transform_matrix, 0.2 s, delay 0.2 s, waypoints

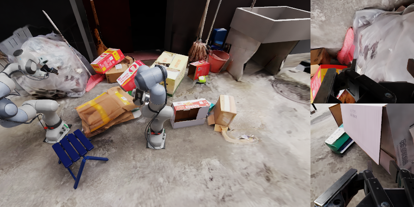R 236 -550 183, -8 -94 -34, -94 18 -28, 36. L 351 536 410, 51 -1 -86, -2 100 -2, 88. Camera -719 -481 1163, 70 2 -71, 5 -100 2
right matrix: -0.328 -0.941 -0.078 0.236 -0.296 0.181 -0.938 -0.550 0.897 -0.285 -0.337 0.183; gripper: 0.036
left matrix: -0.862 -0.018 0.506 0.351 -0.025 1.000 -0.007 0.536 -0.506 -0.019 -0.862 0.410; gripper: 0.088

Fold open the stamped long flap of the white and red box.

right matrix: -0.334 -0.940 -0.073 0.236 -0.296 0.178 -0.938 -0.551 0.895 -0.291 -0.338 0.186
